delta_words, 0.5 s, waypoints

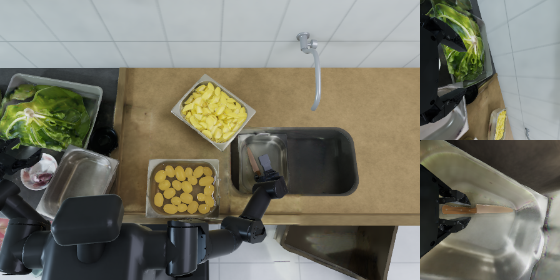R 269 1514 213, -8 97 25, 94 -1 33, 37. L -742 1129 297, 32 57 76, 91 4 -41, 103. Camera 1548, 0 96 26, 100 0 0

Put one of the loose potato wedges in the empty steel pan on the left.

R left 2 up 14 away 2 tipaway 0 open 7
